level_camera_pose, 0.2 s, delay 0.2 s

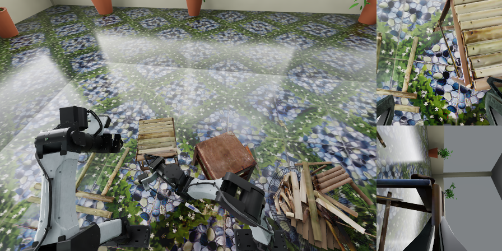R -205 664 341, -78 0 62, 1 -100 1, 5. L -326 538 337, 2 87 50, 100 -1 -3, 98. Camera 1002, -2 79 62, 100 2 0
R449666335422500562501400501005 L418635334502587550600499497098

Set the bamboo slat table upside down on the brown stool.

R456657336416510553511407535000
